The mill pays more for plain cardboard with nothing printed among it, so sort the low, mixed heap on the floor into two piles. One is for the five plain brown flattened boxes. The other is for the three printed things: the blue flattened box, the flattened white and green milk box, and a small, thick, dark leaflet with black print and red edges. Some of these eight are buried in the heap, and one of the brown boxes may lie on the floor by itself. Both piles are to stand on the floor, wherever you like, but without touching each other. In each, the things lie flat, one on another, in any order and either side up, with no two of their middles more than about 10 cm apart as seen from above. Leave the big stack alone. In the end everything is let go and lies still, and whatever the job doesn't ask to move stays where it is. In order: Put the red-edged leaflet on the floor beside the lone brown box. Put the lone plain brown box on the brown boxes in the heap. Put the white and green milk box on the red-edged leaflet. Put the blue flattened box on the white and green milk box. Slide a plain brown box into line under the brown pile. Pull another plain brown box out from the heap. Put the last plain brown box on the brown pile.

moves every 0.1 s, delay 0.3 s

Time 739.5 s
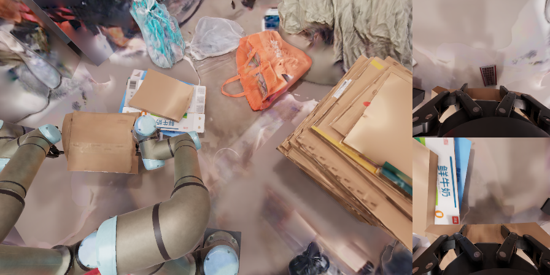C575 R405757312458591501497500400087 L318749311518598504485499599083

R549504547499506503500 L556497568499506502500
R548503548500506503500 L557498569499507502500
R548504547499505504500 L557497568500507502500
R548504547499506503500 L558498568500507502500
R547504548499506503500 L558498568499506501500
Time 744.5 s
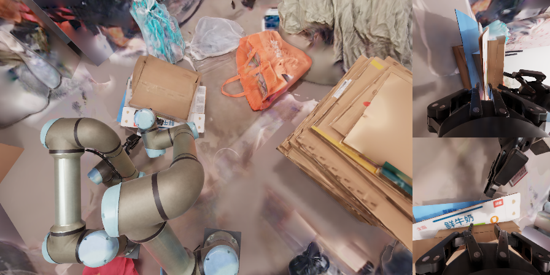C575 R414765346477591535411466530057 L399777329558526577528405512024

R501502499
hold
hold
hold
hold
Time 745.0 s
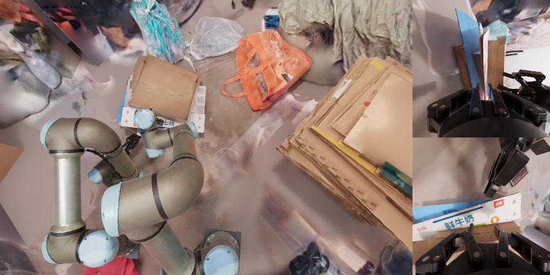C575 R414766345478591534411467531057 L399777329558527577528405512024

R499506504 L506501507
R498512508 L511503514
R497519512500499499500 L519505524500500499500
R497521512 L521506528
R497520512 L520505525500500498500
R497517510499499500500 L516504520
R498504506 L510495511501501496476
R499493502 L507487505502501494476
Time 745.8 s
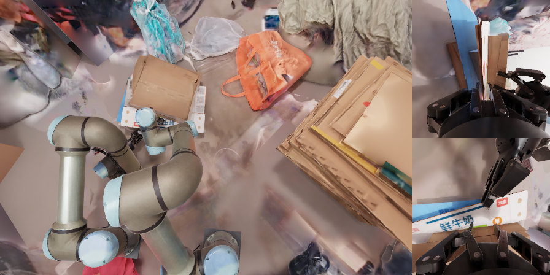C575 R413772348478592534410468530057 L405779336558526577527405512024

R500484500 L504480501503500492477
R500481501 L503479501503500492490
R500487501 L502487501502500495492
R500494501 L501493500501500497493
R500498501 L500499500500500500494
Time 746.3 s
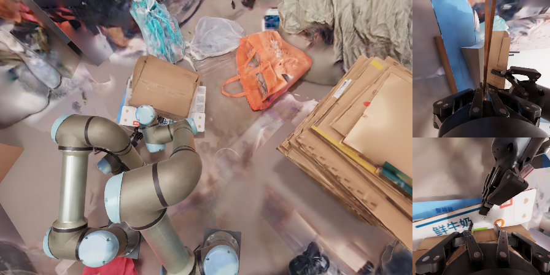C575 R412772351478592533410468530057 L410775342560520577520402510007

L500499500500500500494
hold
hold
hold
hold
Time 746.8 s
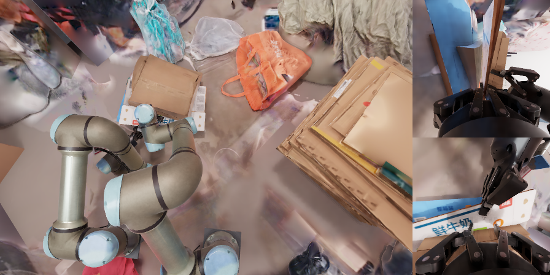C575 R412770351478592533410468530057 L410772342561517577517402509006

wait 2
R500498500 L493495493498501500494
R500495500 L486490485496502500494
R500493500 L474482473493504501494
R500492499 L468478468491505501494
R500495500 L460475463490505501494
R500497500 L459475463490505501494
R500505499 L456479463493506501494
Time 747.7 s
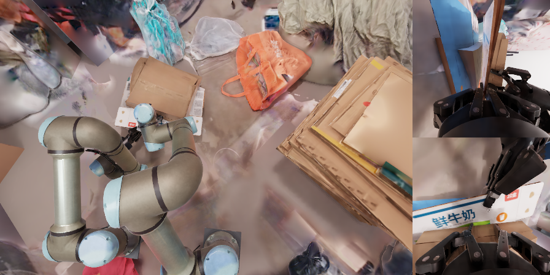C575 R412768351478592533410468530057 L404768336563522574517402514006

R500508499 L455482463495507501494
R500513499 L454488464497507501494
R500516499 L454491465498507501494
R500516499 L459494470499506500494
R500515499 L464494474499505500494
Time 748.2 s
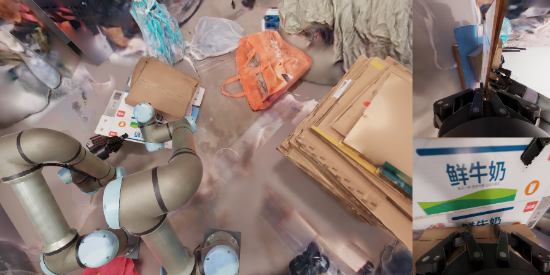C575 R412768351478592533410467530057 L385759319569531565521405524006

R500512499 L470494479499504500494
R500512499 L472495481500504500494
R500510499 L474496484500503500494
R500510499 L476496485500503500494
R500506499 L477495486500503500494
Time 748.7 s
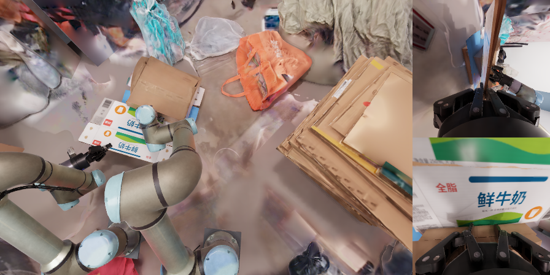C575 R412773351478592533410468530057 L368756307575533558524406524006

R500504499 L477496486500503500494
R500503500 L481496489
R500503500 L485498492500502500494
R500502500 L493499496
L496499499
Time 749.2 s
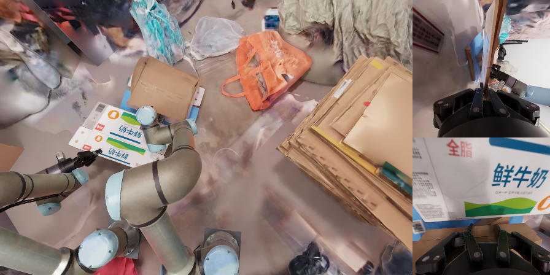C575 R412775351478592533410468530057 L357755300577533554524406523006

hold
hold
L494503499500501499494
L487506497
L475512495501503496494
L468517492501503495494
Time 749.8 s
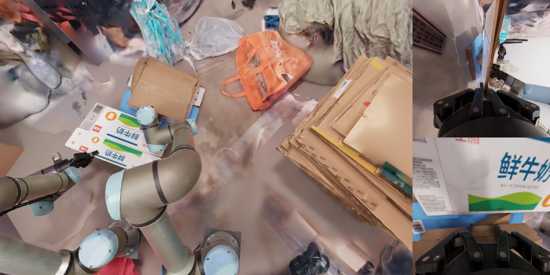C575 R412776351478592533410468530057 L355754298578533553525406523006

L457522491502505493494
L453525488502505493494
L444530488503507491494
L440534486503507491494
L438542492502506492494
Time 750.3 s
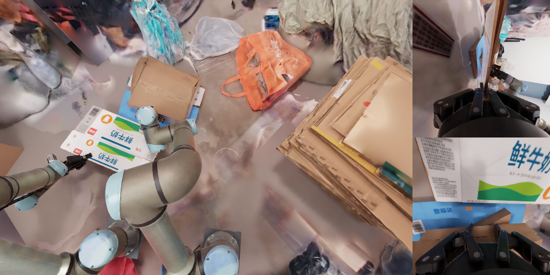C575 R412776351478592533410468530057 L341761296583527549519404520006

L441548496501504493494
L449556506500503497494
L454560511
L467555512499501507514
L474547508498500513500
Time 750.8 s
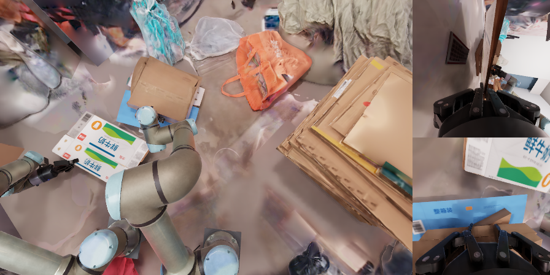C575 R412776351478592533410468530057 L315778293589515542510402515006

L488532502497501519514
L494522500496501520500
L499512499497501518506
L499509499497501515506
L488505494499501508506
